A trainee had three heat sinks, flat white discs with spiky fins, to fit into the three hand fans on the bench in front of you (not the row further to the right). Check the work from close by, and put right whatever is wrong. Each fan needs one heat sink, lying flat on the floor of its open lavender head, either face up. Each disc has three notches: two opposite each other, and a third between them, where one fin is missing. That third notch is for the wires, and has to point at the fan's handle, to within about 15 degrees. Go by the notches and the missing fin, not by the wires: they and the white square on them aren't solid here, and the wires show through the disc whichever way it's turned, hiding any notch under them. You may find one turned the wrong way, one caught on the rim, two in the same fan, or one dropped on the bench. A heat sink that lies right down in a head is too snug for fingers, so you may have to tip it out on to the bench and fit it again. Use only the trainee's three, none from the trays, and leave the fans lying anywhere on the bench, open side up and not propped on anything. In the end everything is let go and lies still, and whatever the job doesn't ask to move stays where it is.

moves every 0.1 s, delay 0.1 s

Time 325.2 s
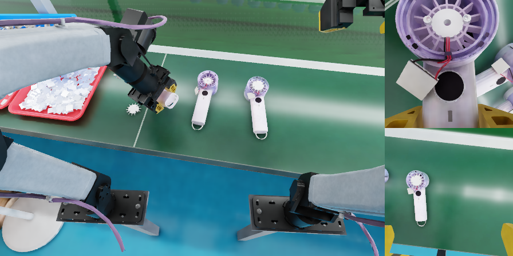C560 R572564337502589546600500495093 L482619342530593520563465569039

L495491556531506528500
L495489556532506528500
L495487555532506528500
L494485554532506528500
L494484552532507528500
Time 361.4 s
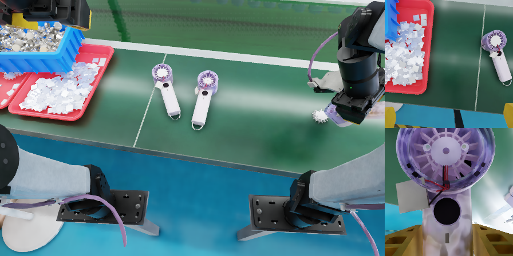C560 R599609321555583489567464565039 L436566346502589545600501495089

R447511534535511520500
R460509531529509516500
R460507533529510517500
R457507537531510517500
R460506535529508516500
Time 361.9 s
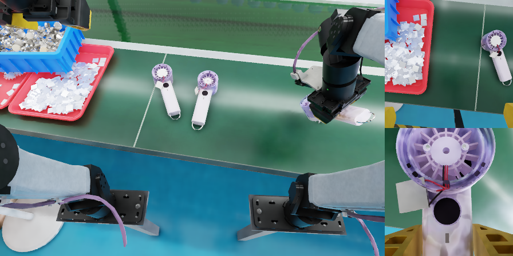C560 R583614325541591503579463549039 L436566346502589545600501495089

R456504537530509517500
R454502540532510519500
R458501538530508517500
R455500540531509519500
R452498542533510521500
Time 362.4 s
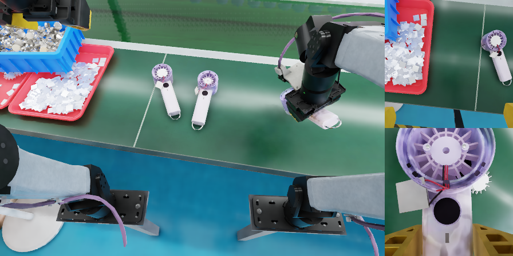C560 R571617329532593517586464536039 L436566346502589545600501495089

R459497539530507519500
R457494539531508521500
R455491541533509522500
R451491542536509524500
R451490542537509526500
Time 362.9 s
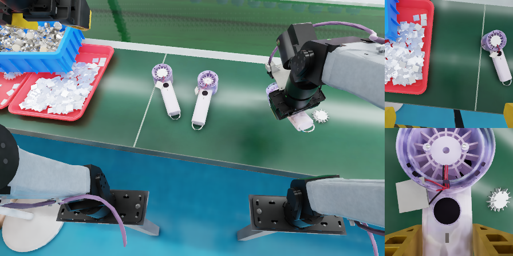C560 R560620333523592533593469521039 L436566346502589545600501495089

R458489541538510528500
R461487541540510529500
R465485540540509529500
R467481539541508529500
R471484539536505525500
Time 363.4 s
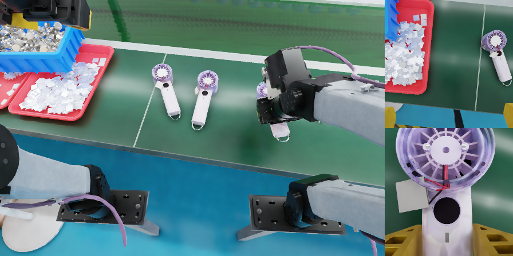C560 R554627335515584552598482501039 L436566346502589545600501495089

R474486538530502520500
R475485537526499517500
R476486535523497515500
R477487531520496513500
R478486529519496513500
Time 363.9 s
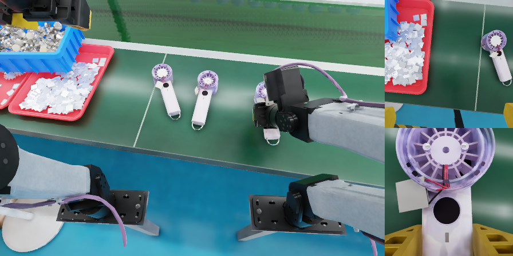C560 R553632337512579560599489495039 L436566346502589545600501495089

R478485528519496512500
R478483527518496512500
R479484526518496512500
R479485526517496512500
R479487524517496511500
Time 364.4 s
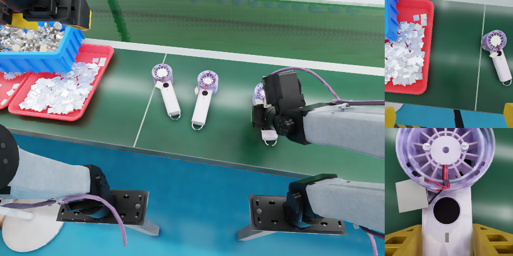C560 R552634339511577562599490495039 L436566346502589545600501495089

R480487523516496511500
R480486521515496511500
R500500500500500500500
hold
hold
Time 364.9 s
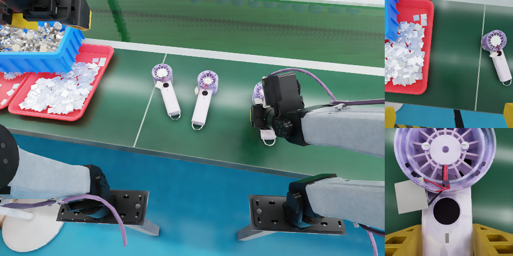C560 R552634339511577563599490494039 L436566346502589545600501495089

R497499502
R497499502
R498499502
R498498502505499504500
R498497502509499507500
R497498501510499509500
R496497502512498512500
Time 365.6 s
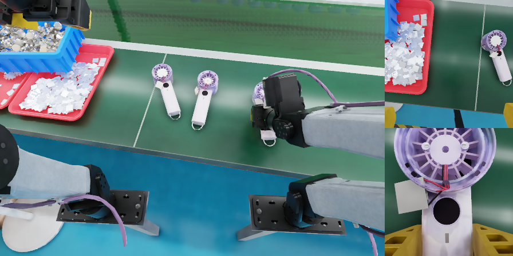C560 R553635339511575565599491494039 L436566346502589545600501495089

R494497503509498510500
R493498504507497508500
R492498504505497506522
R492498504505497506522
R492496505505497506514
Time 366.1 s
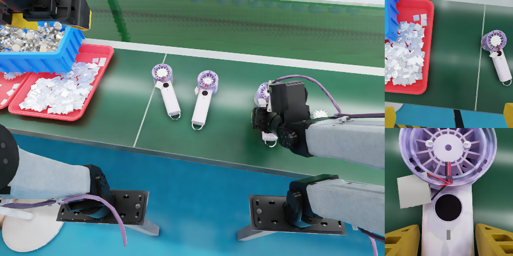C560 R554636337509573567600495492060 L436566346502589545600501495089

R491492508506496506500
R490491509507496506500
R489491509507496506500
R490477507505496506500
R493461505503496505500
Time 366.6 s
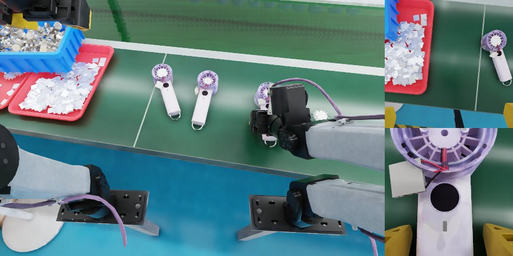C560 R553637337507574567600497493060 L436566346502589545600501495089

R505452503496496503500
R517453501487494501500
R529474496477492499500
R533493489472489499500
R518505487476488500500
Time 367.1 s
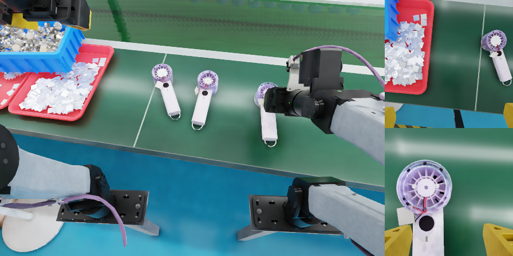C560 R562620340507578563600499491060 L436566346502589545600501495089

R517506489477487501506
R521500494479486501506
R520495500485489501500
R524495501485489501500
R525497498482488501500
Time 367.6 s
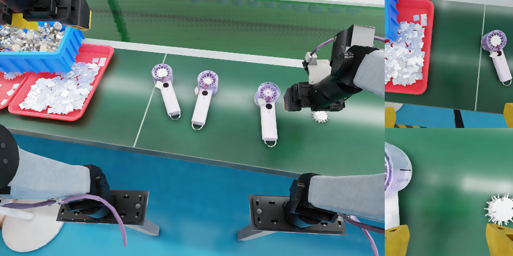C560 R574623338503593538600497498065 L436566346502589545600501495089

R521497500485490502500
R522497499485491501500
R519497496485491501500
R521498497484492501500
R517498496487494501500
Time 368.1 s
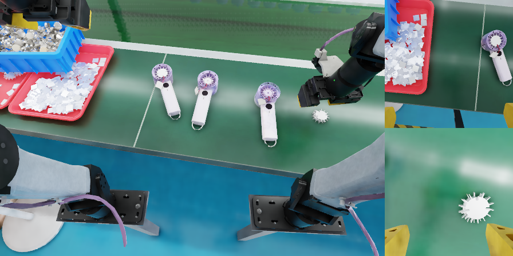C560 R585623339500598520600499507065 L436566346502589545600501495089

R513501493488494500505
R511503492489495500505
R512504494490496499500
R512503496492496499500
R511502497493497499500
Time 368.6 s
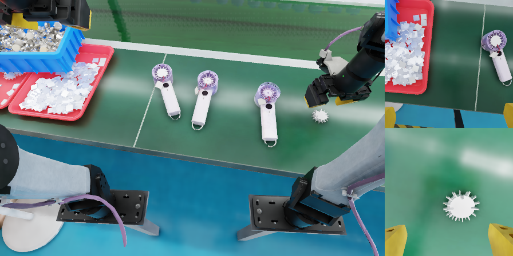C560 R590625339498600509599501511070 L436566346502589545600501495089

R511501497493497499500
R511502497492497499500
R510502497492497499500
R508501496494498499500
R505500495495498499500
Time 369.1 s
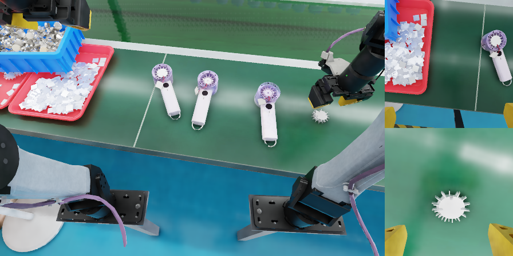C560 R593626339498600505599501513070 L436566346502589545600501495089

R503498495496499499500
R502498496496499500500
R502498496496499500500
R502498496496499500500
R502499497497499500500
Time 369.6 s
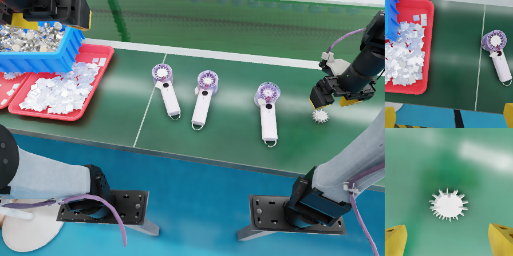C560 R594626339499600503599501514070 L436566346502589545600501495089

R501500498
hold
hold
hold
hold
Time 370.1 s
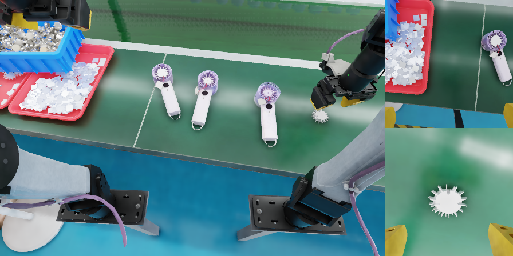C560 R594626338499600501599501514070 L436566346502589545600501495090

R500500501500521500500
R500500501500543500500
R500500501499561500500
R500500501499571500500
R500500501499576500500
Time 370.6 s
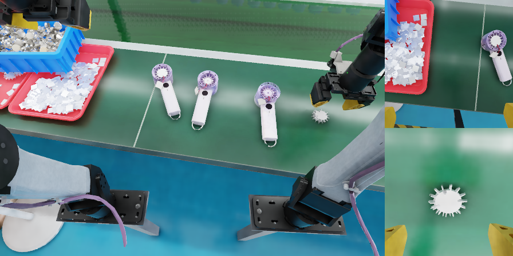C560 R594626338499600501596501472070 L436566346502589545600501495090

R500500501499579501500
R500500501499580500500
R500500501499581500500
R500500500499581500500
R500500500499581500500
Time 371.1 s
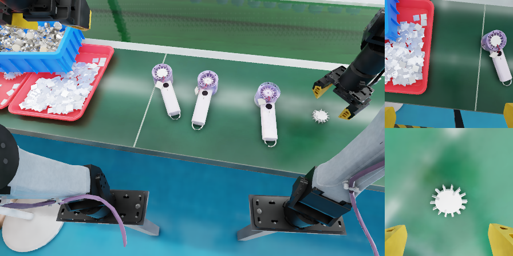C560 R594626338499600501536501407070 L436566346502589545600501495090

R500500500499582500500
R500500500499582500500
R500509500499560500500
R500516501499538499500
R500519501499520499500
